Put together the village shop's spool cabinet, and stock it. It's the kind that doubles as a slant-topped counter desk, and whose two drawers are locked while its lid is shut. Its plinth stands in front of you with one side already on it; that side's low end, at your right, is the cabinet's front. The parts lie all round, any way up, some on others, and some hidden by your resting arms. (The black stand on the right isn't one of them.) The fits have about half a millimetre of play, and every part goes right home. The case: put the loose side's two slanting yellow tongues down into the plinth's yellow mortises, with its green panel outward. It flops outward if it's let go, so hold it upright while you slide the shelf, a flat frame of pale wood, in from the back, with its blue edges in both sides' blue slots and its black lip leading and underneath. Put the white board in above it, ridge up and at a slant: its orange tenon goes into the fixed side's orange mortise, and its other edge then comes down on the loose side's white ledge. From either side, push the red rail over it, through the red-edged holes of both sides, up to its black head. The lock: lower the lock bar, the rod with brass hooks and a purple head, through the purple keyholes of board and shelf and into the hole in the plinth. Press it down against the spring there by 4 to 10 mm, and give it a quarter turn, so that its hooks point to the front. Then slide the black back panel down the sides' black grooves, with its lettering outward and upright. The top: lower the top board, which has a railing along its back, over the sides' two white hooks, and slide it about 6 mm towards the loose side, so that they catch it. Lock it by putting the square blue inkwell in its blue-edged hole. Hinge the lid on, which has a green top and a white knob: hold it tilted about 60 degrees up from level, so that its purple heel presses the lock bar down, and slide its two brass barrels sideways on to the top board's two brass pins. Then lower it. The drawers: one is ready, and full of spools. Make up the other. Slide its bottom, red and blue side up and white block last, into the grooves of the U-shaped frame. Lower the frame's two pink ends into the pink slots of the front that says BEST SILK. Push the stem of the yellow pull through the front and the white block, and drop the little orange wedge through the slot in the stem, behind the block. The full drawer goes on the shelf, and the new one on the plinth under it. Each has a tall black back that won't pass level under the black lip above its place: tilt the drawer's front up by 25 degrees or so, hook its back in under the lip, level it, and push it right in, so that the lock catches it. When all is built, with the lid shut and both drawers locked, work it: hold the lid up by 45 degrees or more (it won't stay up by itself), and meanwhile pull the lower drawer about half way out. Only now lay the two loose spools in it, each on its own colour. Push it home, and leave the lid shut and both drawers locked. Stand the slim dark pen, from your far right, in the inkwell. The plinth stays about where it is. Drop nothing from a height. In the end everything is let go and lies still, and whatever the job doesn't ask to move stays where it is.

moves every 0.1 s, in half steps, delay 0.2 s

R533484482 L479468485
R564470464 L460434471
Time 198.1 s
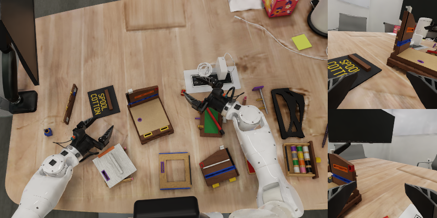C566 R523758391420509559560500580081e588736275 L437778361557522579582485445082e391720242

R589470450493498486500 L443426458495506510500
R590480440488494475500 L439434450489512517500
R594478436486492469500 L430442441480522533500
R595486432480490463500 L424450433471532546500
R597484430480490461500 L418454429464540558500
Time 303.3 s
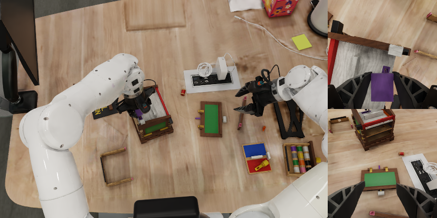C566 R564746366436576509514500599052e601655293 L476756360508599487417500444034e436652307

L503498510500432500490
L501498512500432500490
L499498512500432500490
L499498512500432500490
L497498512500432500490
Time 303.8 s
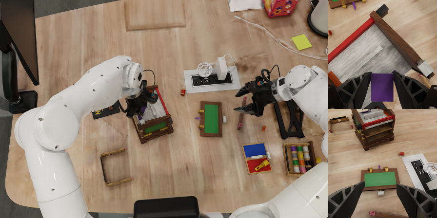C566 R564746366436576509514500599052e601655293 L478755363515599496473500404034e434651306

L497498510500440500490
L496498508500448498490
L496500506500460498490
L496500506498470500490
L498498502498484500490
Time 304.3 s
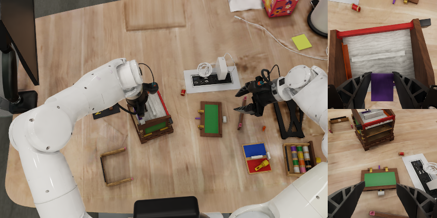C566 R564746366436576509514500599052e601655293 L477755366515599504527500404034e431652306

L500496500
Le506488496
Le508490497
hold
hold
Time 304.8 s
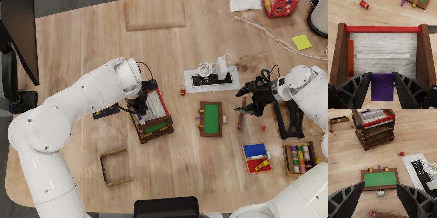C566 R564746366436576509514500599052e601655293 L477755367515599505537499407034e431652306

hold
L500498500500500500514
L500500500500500500509
L500500498500500500507
hold
hold
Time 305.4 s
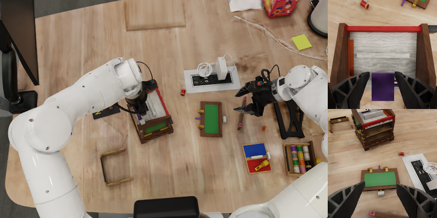C566 R564746366436576509514500599052e601655293 L477754366514599505537500407042e431651305

hold
L498476502
L494454502
L490438501
L490434501
L494458502
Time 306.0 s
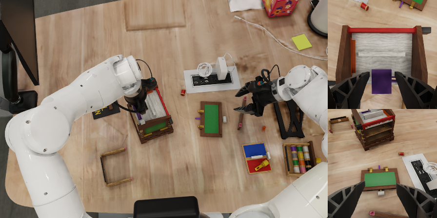C566 R564746366436576509514500599052e601655293 L477751366514599505536499407042e431649304

L496484504e506486492
Le506492498
hold
L504498500
hold
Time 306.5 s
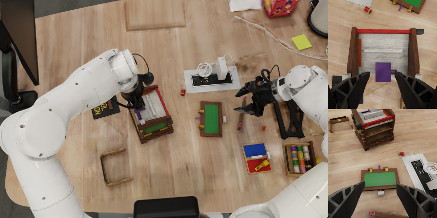C566 R564746366436576509514500599052e601655293 L475742366514599505537500407042e431643301

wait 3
L502460500
L500420500
L497410508
L499424508
L500460504e515476485
L498486504e512486493
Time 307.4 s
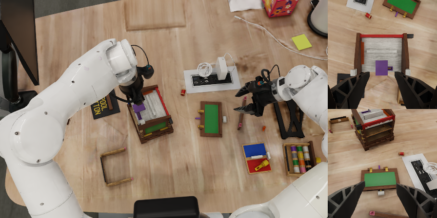C566 R564746366436576509514500599052e601655293 L475731365515599504536499407042e431639298

hold
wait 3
L502500502e500500500
L507500508502498498500e500502502
L513498517506496494500e496504504
L518496525510494493500e494506504
